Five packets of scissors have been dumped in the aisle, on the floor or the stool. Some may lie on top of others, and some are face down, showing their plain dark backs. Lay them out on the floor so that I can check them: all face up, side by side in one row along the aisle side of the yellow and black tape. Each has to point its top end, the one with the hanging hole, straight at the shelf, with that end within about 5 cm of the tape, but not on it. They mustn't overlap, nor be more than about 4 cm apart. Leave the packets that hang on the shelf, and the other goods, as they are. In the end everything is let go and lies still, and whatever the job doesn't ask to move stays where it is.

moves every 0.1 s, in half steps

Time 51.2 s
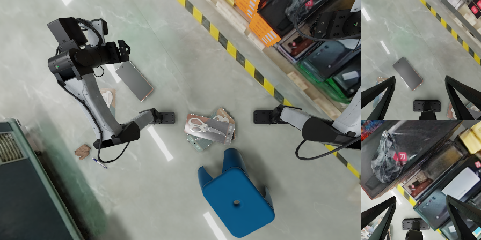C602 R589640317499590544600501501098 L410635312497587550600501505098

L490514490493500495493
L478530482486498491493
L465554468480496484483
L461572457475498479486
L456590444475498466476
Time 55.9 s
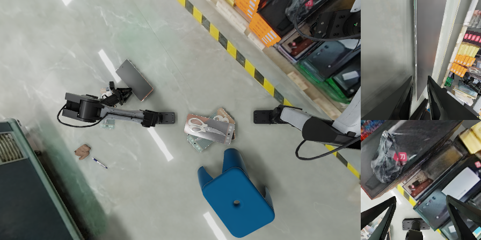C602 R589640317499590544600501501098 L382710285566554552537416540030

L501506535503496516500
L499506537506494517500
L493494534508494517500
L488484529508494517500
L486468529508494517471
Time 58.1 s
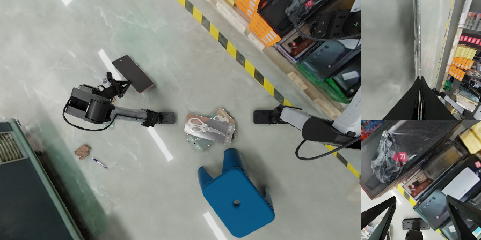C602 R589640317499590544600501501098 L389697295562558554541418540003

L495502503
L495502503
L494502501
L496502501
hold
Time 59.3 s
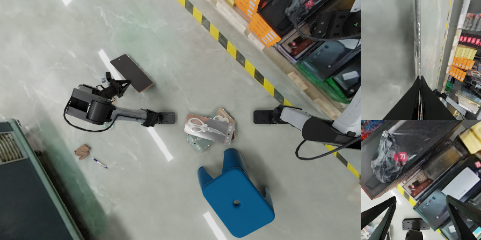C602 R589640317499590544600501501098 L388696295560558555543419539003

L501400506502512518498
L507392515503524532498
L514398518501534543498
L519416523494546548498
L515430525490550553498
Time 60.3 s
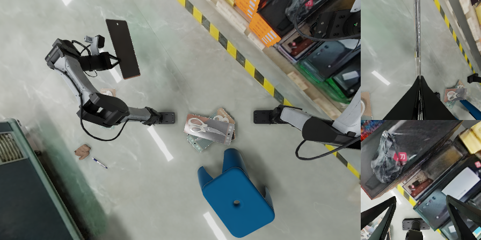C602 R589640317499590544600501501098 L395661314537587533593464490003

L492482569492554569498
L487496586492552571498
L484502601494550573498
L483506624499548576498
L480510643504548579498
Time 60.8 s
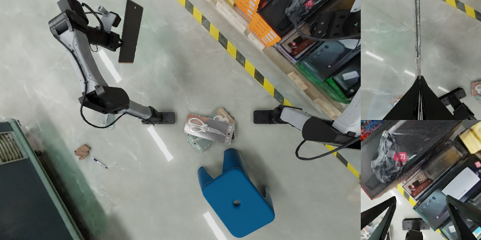C602 R589640317499590544600501501098 L402657332514596524588499453003

L480520663509544584498
L481530677512540587498
L477542684525530591498
L473548685536522595498
L469556676552510593498
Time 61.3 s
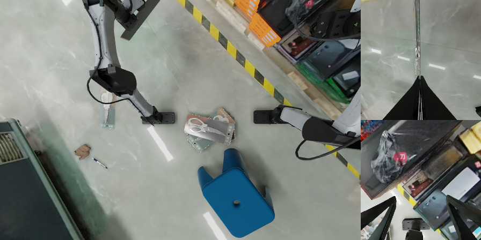C602 R589640317499590544600501501098 L410666358482594530562534430003

L464564673564500591498
L462574663570488582498
L463558659580480573498
L462548643578476560498
L463550618571474549498
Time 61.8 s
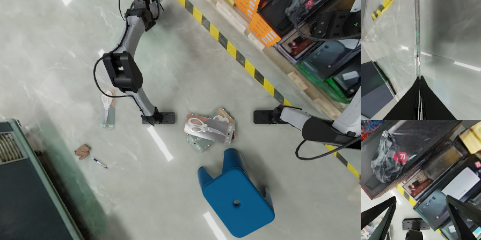C602 R589640317499590544600501501098 L412688374456575549541566437003

L463542587558476535498
L463534567548478527498
L465520550539480523498
L466522535530480518498
L470514524524482518498
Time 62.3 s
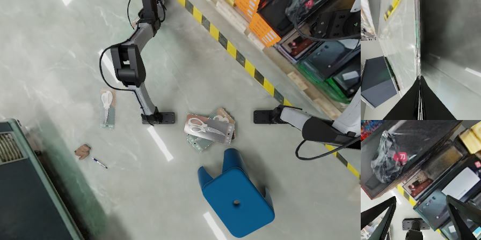C602 R589640317499590544600501501098 L411698383449561560537579451003

L471508518518482517498
L472506514515484515498
L472504514515484515498
L474504513515484515498
L474504513513484514498
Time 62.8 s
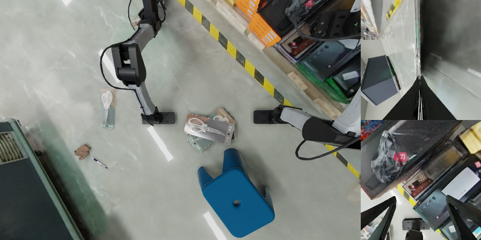C602 R589640317499590544600501501098 L410699384447559561536581453003

L476502511513484512498
L479498506508488511498
L482496504506490509498
L488494500503492505498
L490492500503494504498
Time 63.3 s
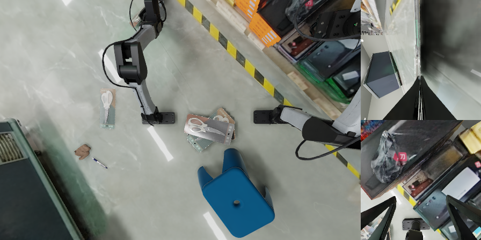C602 R589640317499590544600501501098 L408700385441553561535585459003

L494492499
L496492501
L500492502
L500494502
L500494502
L500494502
L500494502
L500494502
L500494502
L502494502
L502494502
L502494502
L500494502
L500494502
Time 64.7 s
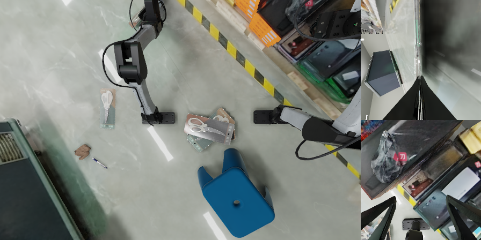C602 R589640317499590544600501501098 L407700385440553560534585460003

L502506502502502500514
L505518503502502500508
L508532498502500500515
L511546494502500498507
L513558491502500500506
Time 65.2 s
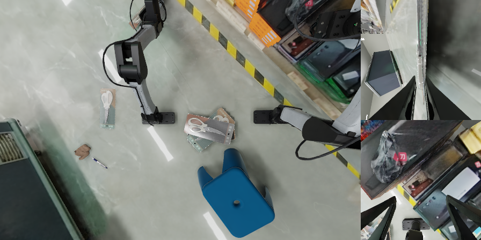C602 R589640317499590544600501501098 L407701386440552560534585460020

L514568487
L511568485
L507560486
L514538481
L521520473
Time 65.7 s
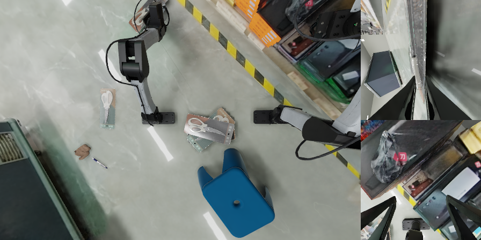C602 R589640317499590544600501501098 L409708384440553560533585459020

L528508466
L529494463
L528472466507498496500
L524452469509498496500
L518436476509498494500
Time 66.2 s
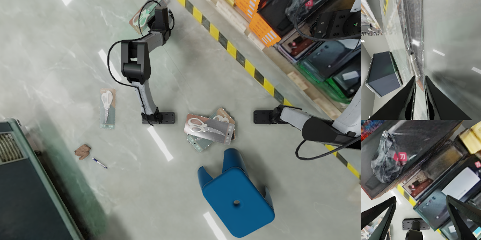C602 R589640317499590544600501501098 L414708379440553560532585458020

L508428480505496495500
L518424470501500494500
L531420461498504492500
L568424441499512484510
L596434423496520478510
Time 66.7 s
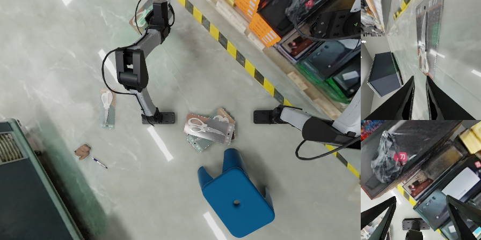C602 R589640317499590544600501501098 L420692376443552563533585460027

L618460396490526473513
L627484382483530469508
L624500368479532468513
L619506363477532466509
L613510356475532466512
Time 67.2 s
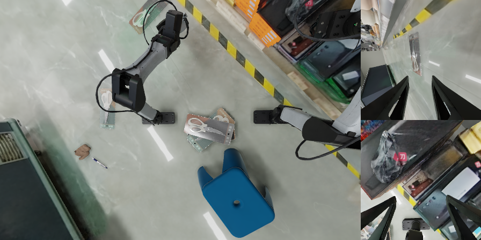C602 R589640317499590544600501501098 L443684358462561570535579450046

L608512351473532467508
L603516344469532470513
L596520339467530470509
L586522333464530473513
L579526327462530475509
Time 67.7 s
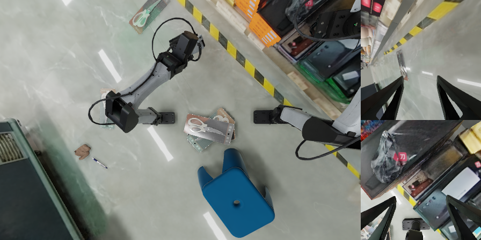C602 R589640317499590544600501501098 L468680330492573568533566433068

L570528322459532480513
L561530318456532483509
L552532316452532487514
L543534312451530490509
L532536310450530494513
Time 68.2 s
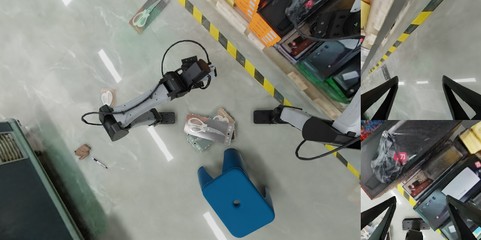C602 R589640317499590544600501501098 L485679300516583553519550416090

L522536308449530498508
L512538308448530505505
L503536307447530509500
L496534309448528513500
L492528312448526515500
